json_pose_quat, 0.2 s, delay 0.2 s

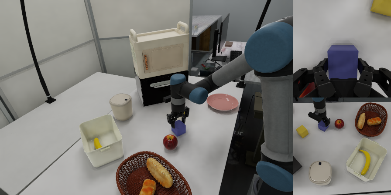R 514 -42 61, 0 0 -100, -50 -87 0, 59. Camera 170 690 758, 51 -68 -53, -83 -55 -10
{"arm": {"position": [0.514, -0.042, 0.061], "rotation": [0.000, -0.966, 0.259, 0.000], "gripper": 0.059}}

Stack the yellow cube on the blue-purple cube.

{"arm": {"position": [0.514, -0.041, 0.085], "rotation": [0.000, -0.966, 0.259, 0.001], "gripper": 0.085}}
